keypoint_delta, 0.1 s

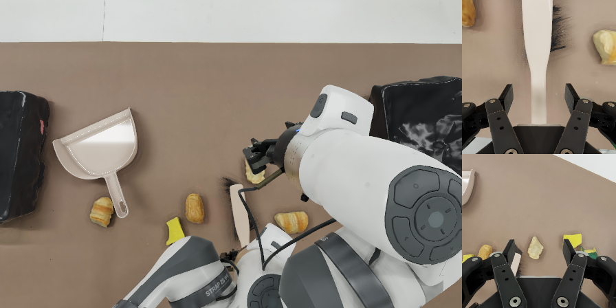R 92 524 96, -16 92 35, 90 0 43, 67. L 67 760 -151, 0 100 -1, 99 1 14, 67. Camera 856, 3 99 12, 100 -3 0

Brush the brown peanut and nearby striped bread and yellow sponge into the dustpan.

R499500499497500498505499502 L500508500504501501495501500
